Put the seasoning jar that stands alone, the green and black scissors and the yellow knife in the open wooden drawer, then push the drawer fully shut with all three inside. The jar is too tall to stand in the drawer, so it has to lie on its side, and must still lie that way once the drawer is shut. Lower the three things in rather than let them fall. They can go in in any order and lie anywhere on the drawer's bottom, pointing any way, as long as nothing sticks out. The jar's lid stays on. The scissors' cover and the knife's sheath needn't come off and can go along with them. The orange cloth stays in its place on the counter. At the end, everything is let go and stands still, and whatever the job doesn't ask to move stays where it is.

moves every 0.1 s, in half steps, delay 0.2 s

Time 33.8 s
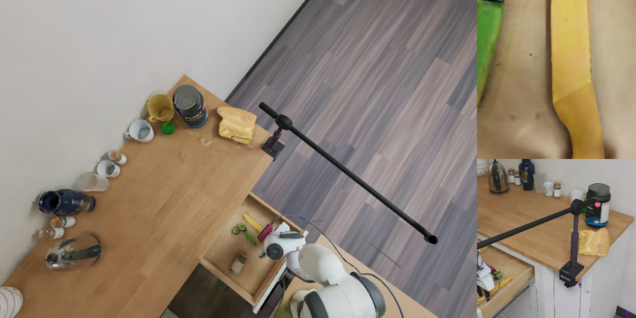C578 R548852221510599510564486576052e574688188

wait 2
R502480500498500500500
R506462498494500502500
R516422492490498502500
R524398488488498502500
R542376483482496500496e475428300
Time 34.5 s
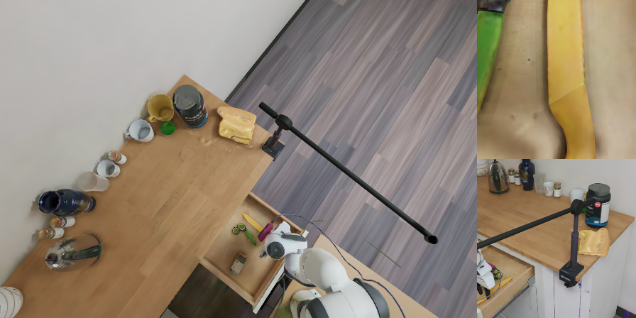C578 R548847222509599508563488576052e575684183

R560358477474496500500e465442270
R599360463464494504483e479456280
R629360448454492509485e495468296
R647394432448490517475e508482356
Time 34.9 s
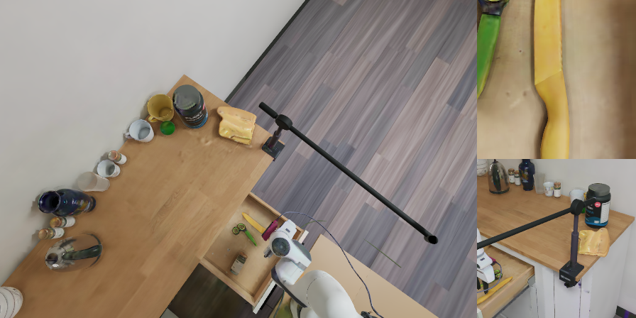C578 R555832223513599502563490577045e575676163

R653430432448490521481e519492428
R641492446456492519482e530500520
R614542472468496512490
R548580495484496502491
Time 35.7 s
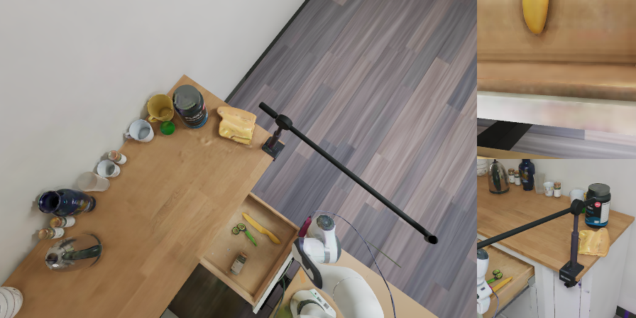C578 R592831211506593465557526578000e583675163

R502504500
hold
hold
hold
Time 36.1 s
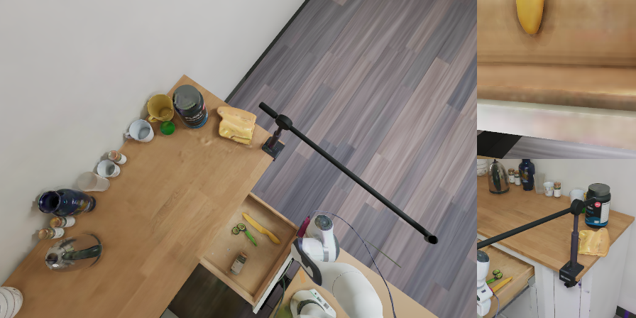C578 R591834211506593465557526578000e583676167

R492500506
R484500514
R474500518
R472502518
R464502524502504506500
R458502529504504510500
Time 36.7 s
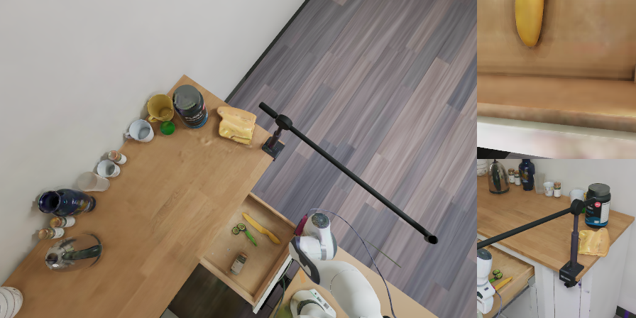C578 R589834214507594465556525579000e583677168

R431502549512506520500
R413502563516508524500
R403500569518508528500
R403502567516510528500
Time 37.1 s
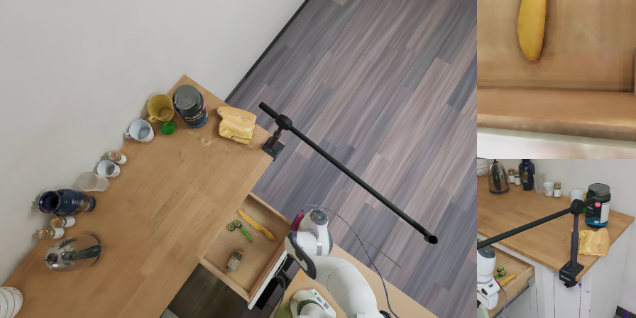C578 R579834221497595470557527577000e582678171

R407502565516510528500
R409502565516510528500
R407500567516510528500
R407500569516510530500
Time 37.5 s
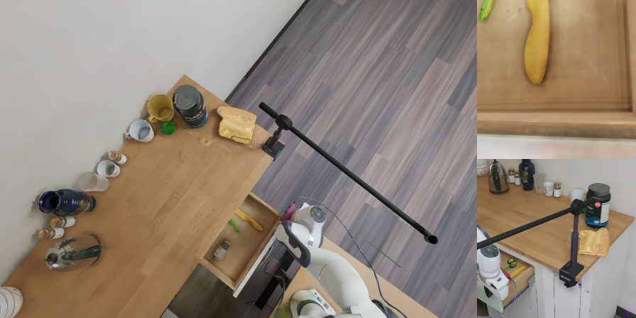C578 R560834234477596482557529577000e581680175

R407500569518510530500
R407500569518510528500
R407498569518510528500
R407498569518510528500
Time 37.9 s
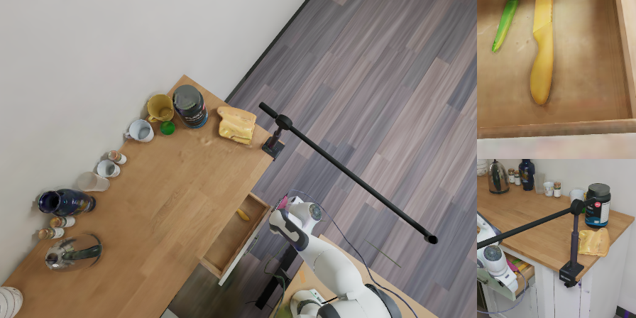C578 R542834248457590495557532576000e582684183

R413498565516510528500e505536548
R421498559514510524500e503536544
R435498549510506516500
R445498541506504510500
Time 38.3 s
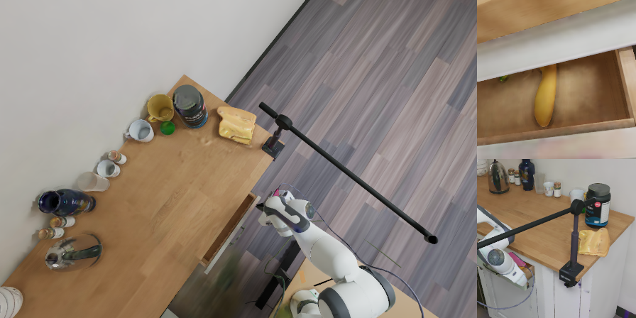C578 R524834260441580508556534576000e584691193

R458500533
R462502527
R470500522
R476500518
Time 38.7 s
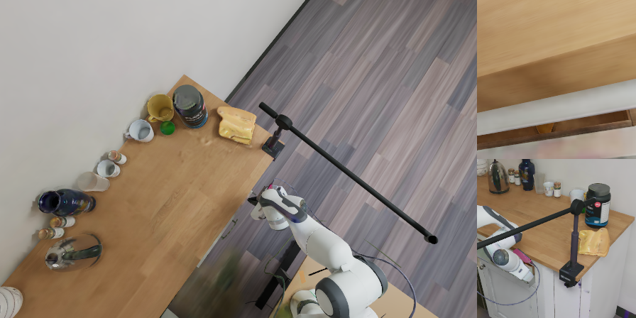C578 R514833268436576512555535576000e583696198

R484502512
R488502510
R490502510
R490500508
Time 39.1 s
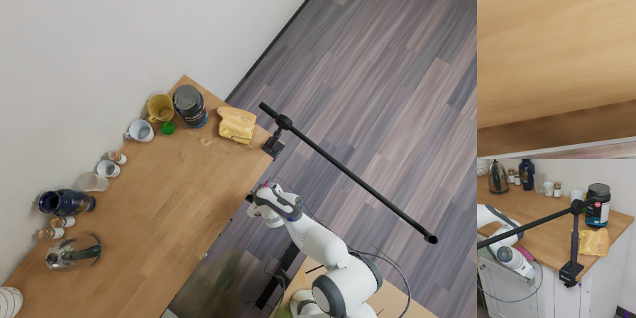C578 R510833271436576512555535576000e582697200

R492500508
R492500506
R494500506
R496502504
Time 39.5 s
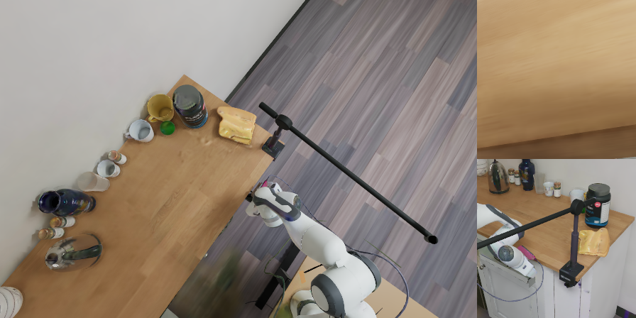C578 R509833272436576512555535576000e581698200

R496502504
R496500504
R496500502
R496500502
R496500502
R496500502
R496500502
R496500502
R496500502
R496500502
R496500502
R512494494500500500514
R528488484500500500505
R558468467500500500531
R579452455500500500529
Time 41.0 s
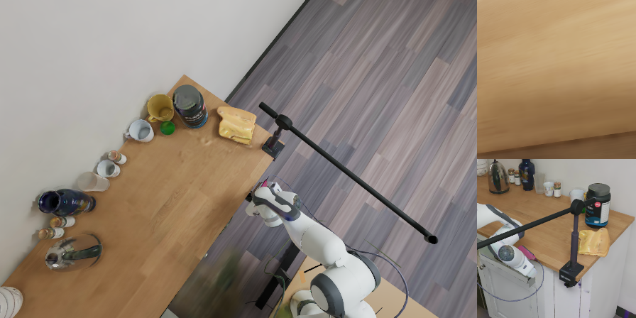C578 R509833272436576512556534576006e581697199

R575448459500500500540
R560456465500498500535
R538474475500498500534
R528484480500500500518
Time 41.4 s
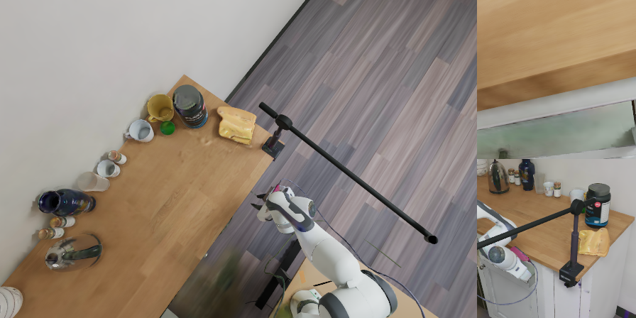C578 R523824266437576513556534576054e584688188

R512494488500500500506
R506500492
R502502494
R504502494
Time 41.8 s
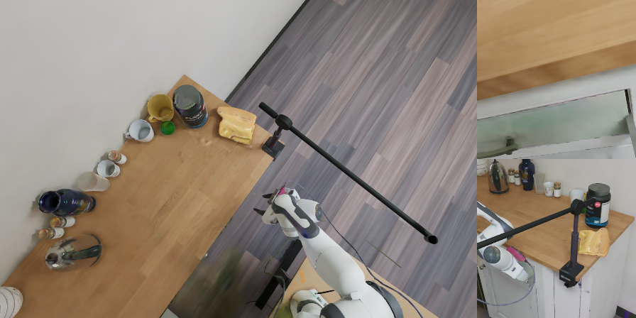C578 R527821263437576513556534576079e584684183

R504502494
R504500496
hold
hold
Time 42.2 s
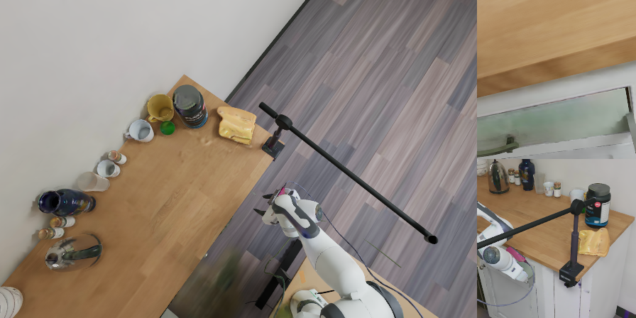C578 R527821263437576513556534576079e584684183

hold
hold
hold
hold
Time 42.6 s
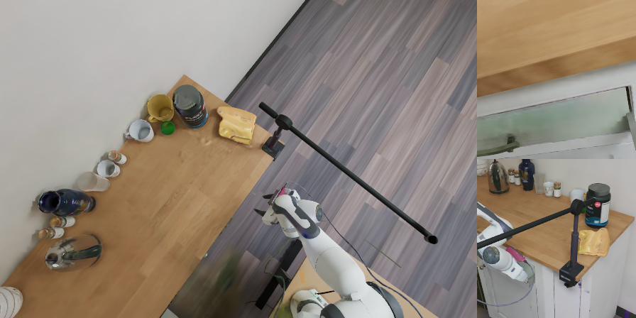C578 R528821262437576513556534576079e584684183

hold
hold
hold
hold
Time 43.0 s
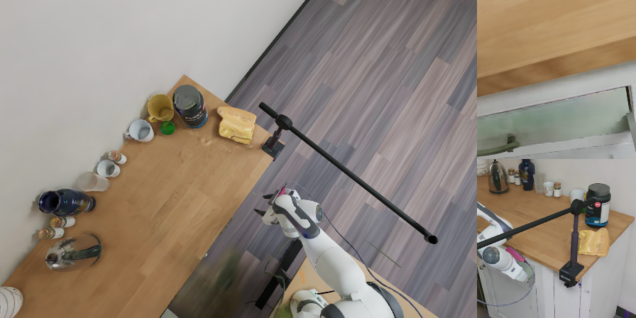C578 R528821262437576513556534576079e584684183

hold
hold
hold
hold
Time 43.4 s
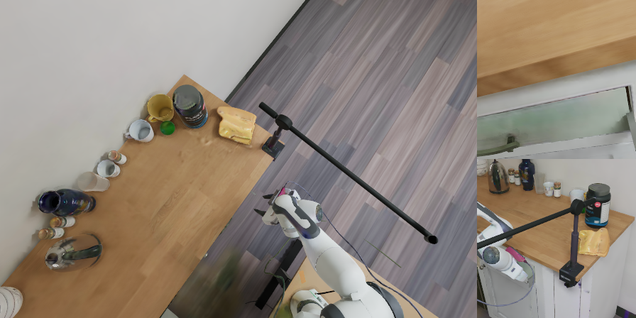C578 R528821262437576513556534576079e584684183

hold
hold
hold
hold
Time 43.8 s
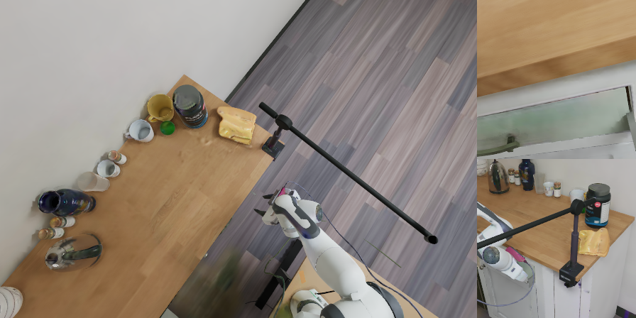C578 R528821262437576513556534576079e584684183

done
